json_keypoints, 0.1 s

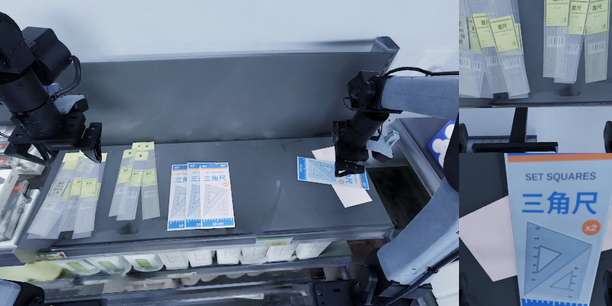R 327 -355 57, 12 -2 -99, -96 23 -12, 97. L 262 260 186, -2 0 -100, 0 -100 0, 97. Camera -58 -19 588, 62 -6 -79, -7 -100 2
{"right": {"points": [312.1, -352.3, 175.7, 383.6, -368.3, 64.0, 270.3, -340.8, 49.3]}, "left": {"points": [263.8, 260.2, 306.1, 261.9, 201.8, 185.9, 261.9, 319.2, 186.2]}}

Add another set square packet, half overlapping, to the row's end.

{"right": {"points": [312.5, -351.1, 173.8, 383.2, -366.7, 61.5, 269.3, -339.8, 47.8]}, "left": {"points": [263.6, 260.2, 306.1, 262.0, 201.4, 186.0, 261.9, 319.6, 186.2]}}
